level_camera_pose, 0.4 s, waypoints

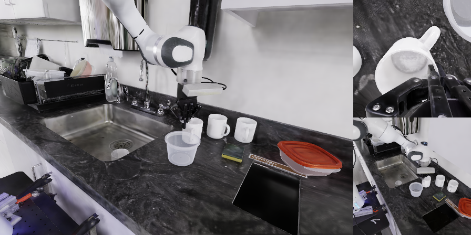R 51 278 640, 1 100 1, -90 2 -44, 5. Camera 497, 3 36 93, 100 -7 0
R513569410501600501410502456005

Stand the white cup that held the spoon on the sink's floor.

R513556410502600500410502456000
